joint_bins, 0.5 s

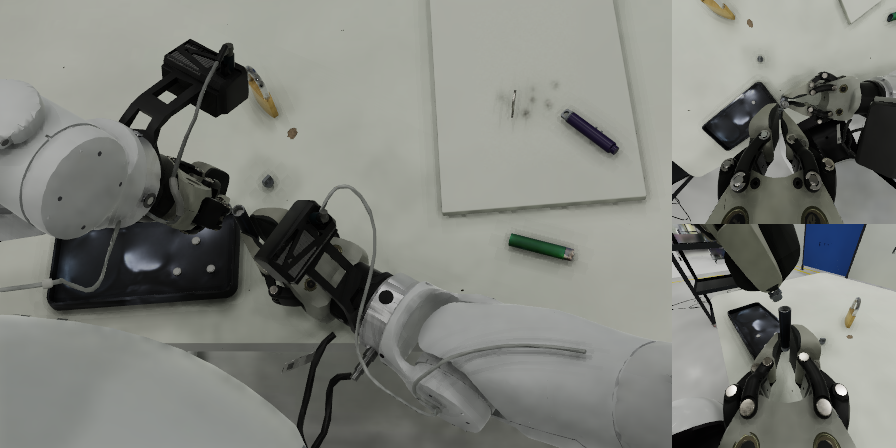R joints -46 -60 -11 -74 -40 1 -40, 388 53 70, 47 88 0, 88 -47 0, 11. L joints 19 -50 1 -116 14 48 -55, 384 70 136, 36 -19 -92, -47 -88 -1, 2. Camera 3 -215 860, 44 21 -87, 12 -98 -17

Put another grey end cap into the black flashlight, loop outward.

128 128 128 128 128 128 128 0 130 120 128 135 129 129 129 0
